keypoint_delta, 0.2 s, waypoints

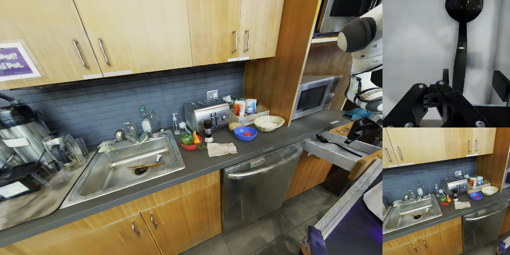R 918 501 627, -7 96 28, 93 -4 37, 59. Camera 600, -5 43 90, 99 12 0

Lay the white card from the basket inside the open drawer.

R438427496482503432493511498
